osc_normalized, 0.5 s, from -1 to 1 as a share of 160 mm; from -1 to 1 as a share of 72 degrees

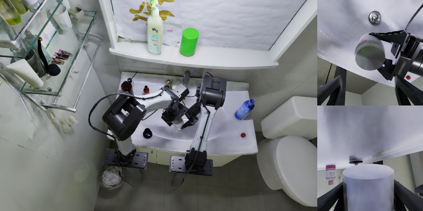R 245 -100 68, -51 65 -56, -82 -57 9, 62. L 226 -72 172, 4 -27 -96, 72 -66 22, 76. Camera -174 -3 1031, 48 3 -88, 10 -100 2

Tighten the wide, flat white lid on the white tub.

[0.000, 0.000, 0.000, 0.000, 0.000, 0.000, 0.59, 0.084, -0.038, -0.177, 0.012, -0.031, 0.015, -0.44]
